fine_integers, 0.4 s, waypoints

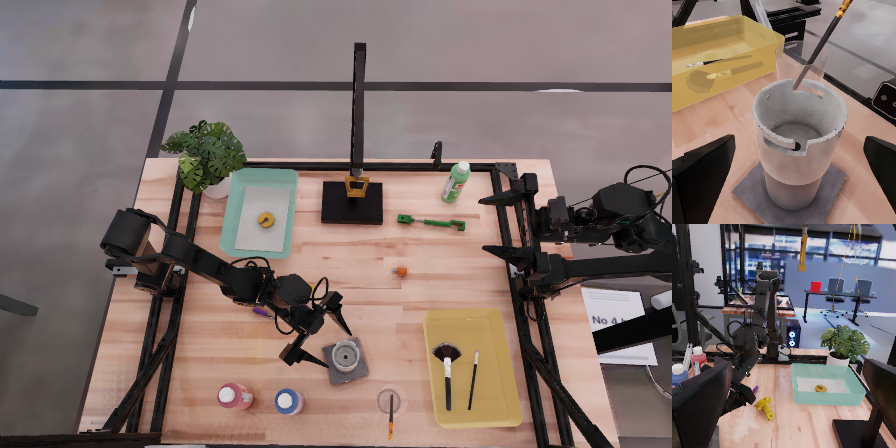R 7 -239 383, 4 100 -2, 100 -4 8, 80. L -162 25 108, -53 -73 -43, -81 59 0, 80. Camera -296 12 1025, 43 2 -90, 1 -100 -1
723,-23904,38291,-12165,-12649,-12811,7980,-16199,2462,10807,9366,-18459,5903,7980

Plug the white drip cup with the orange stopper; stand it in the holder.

723,-23904,38291,-12175,-12658,-12804,7980,-17724,306,9711,9326,-18432,5924,7980
